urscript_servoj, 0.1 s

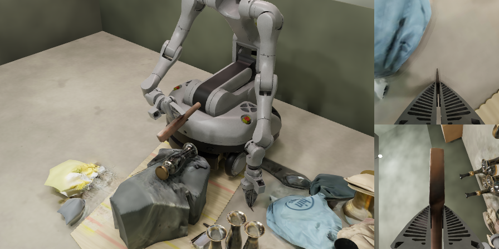R joints -31 -14 -28 -57 111 -59 24, 523 148 532, 34 92 21, -20 29 -94, 27. L joints 40 8 -33 -44 -43 46 33, 321 413 16, 3 4 -100, 88 -48 0, 5. Camera 1588 1107 1470, -62 -55 -56, -66 75 0
servoj([-0.5365, -0.2396, -0.4874, -1.0035, 1.9340, -1.0322, 0.4186]) # right
rq_move(197) # right
servoj([0.6925, 0.1419, -0.5715, -0.7658, -0.7510, 0.8026, 0.5845]) # left
rq_move(245) # left

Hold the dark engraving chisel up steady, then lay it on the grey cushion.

rq_move(255) # right
rq_move(213) # left
